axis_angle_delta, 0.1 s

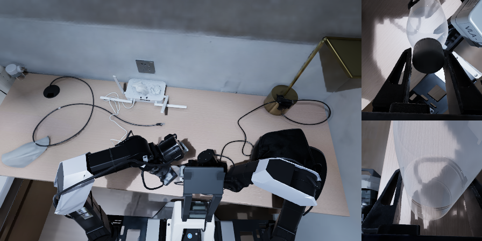R 196 56 79, 8 82 -56, 100 -5 8, 57. L 188 87 185, 6 -25 -96, -78 -62 11, 31. Camera 37 48 902, 44 0 -90, 1 -100 1

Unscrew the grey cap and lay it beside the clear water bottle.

right gripper: 4.7
left position: 0.0 0.0 0.0; rotation: -0.06 0.25 0.97 23.2; gripper: 0.0
